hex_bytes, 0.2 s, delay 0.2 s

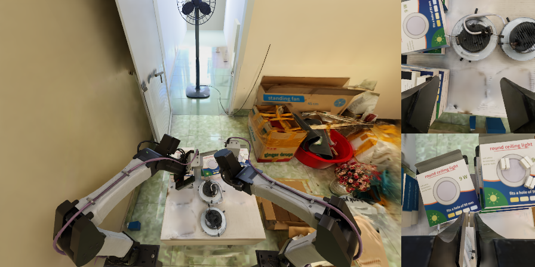R 119 654 425, 4 52 85, 100 5 -7, 11. L -41 633 345, 74 67 8, 5 6 -100, 85. Camera 837, 0 72 69, 100 0 0

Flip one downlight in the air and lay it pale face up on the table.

7918F790F7C678A7C3FEA7ACA3C9AA85F71470E02B
